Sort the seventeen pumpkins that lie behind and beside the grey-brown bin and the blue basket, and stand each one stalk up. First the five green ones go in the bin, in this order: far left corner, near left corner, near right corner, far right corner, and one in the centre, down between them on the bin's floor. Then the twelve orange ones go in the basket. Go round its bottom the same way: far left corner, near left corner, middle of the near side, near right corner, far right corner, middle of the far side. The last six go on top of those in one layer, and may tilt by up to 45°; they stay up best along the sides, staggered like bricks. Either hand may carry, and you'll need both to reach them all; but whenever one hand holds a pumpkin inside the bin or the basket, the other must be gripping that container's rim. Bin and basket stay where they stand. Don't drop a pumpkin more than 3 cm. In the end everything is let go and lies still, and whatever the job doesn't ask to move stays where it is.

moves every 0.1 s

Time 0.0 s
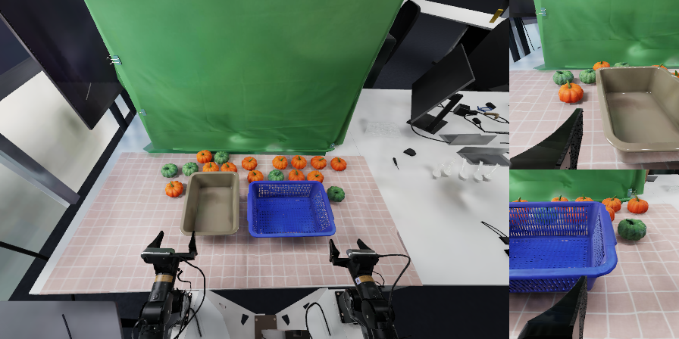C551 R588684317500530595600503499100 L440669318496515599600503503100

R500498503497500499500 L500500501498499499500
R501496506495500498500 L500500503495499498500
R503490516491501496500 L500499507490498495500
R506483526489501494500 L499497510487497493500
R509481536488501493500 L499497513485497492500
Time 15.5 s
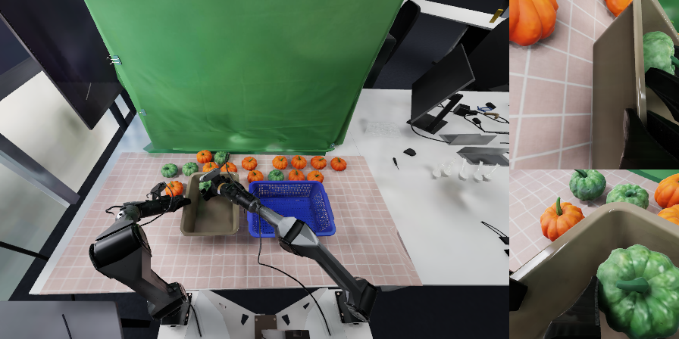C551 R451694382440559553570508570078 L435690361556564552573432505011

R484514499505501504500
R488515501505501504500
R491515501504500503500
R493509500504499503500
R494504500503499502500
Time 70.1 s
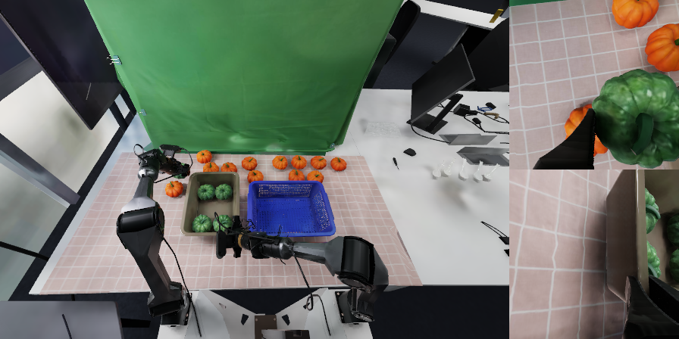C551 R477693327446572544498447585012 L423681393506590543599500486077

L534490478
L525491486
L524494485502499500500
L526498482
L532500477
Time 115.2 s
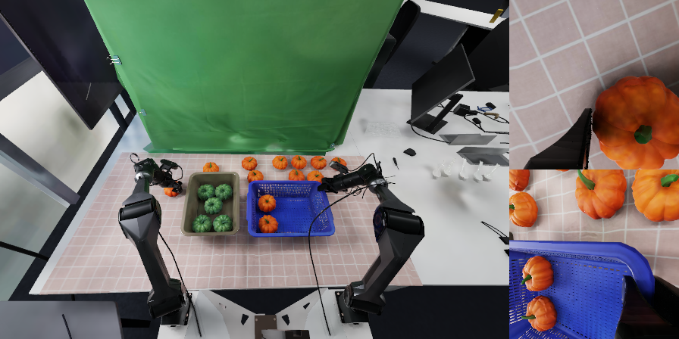C551 R579692378450582527585552498018 L409707388509597522593500462083

L503503497499500500490
L503503497499500500490
L503503497499500500490
L502503496498500500490
L502503496498500500495
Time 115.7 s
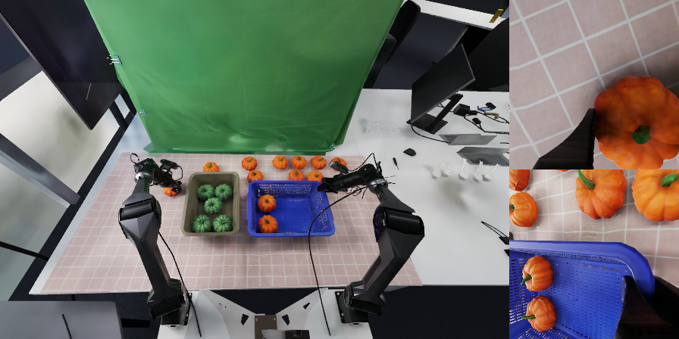C551 R579692378450582527585552498018 L409707388509597522593500462078

L502503496498500500495
L501496496499501500495
L501488495500501500505
L503473495501501501500
L505459494502501502500
L515445493504501502500
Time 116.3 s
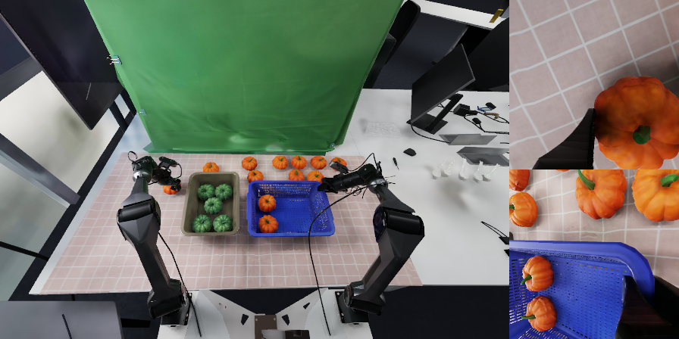C551 R579692378450582527585552498018 L409700388509597525592501462078

L523437491504501502500
L541443489504502501500
L554451487502504500500
L555468487500504500500
L551481486499503499500
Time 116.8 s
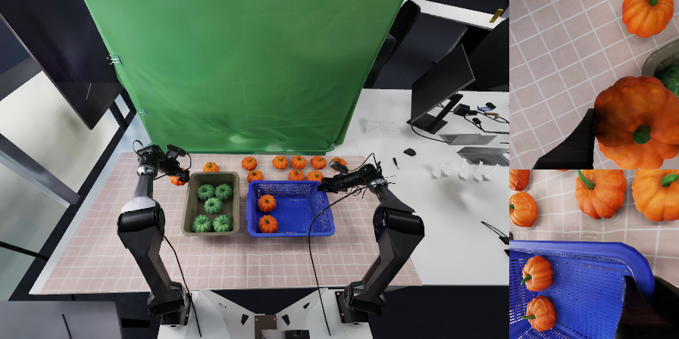C551 R579692378450582527585552498018 L427680386509595530591504458078

L546489485498502499500
L532493488
L531493489498502500500
L535494489
L541494487498502500500
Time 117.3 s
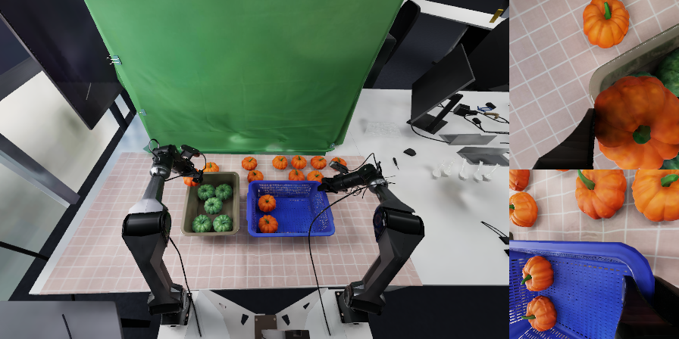C551 R579692378450582527585552498018 L442677383512595529590502455078

L532495488
L531495489498502500500
L534496488498502500500
L541496486498502500500
L532496487
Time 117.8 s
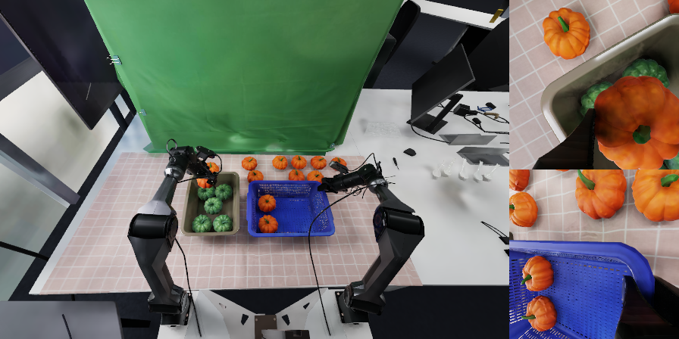C551 R579692378450582527585552498018 L458677380514595527588500452078

L531497487498502500500
L533497486
L539497484498502500500
L531497486
L530498486498502500500
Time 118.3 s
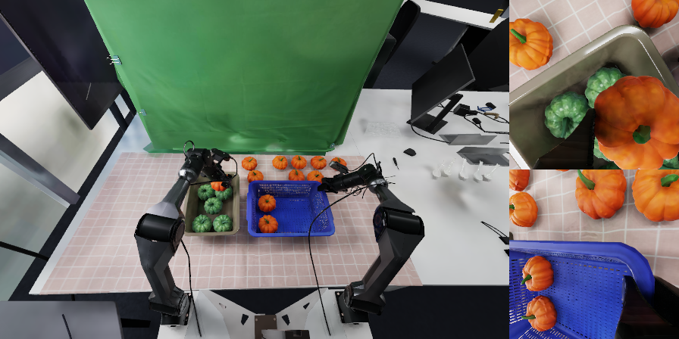C551 R579692378450582527585552498018 L471676377516596524586498450078

L532498485
L538498483498502500500
L529498486
L529498486499502500500
L532498486499502500500
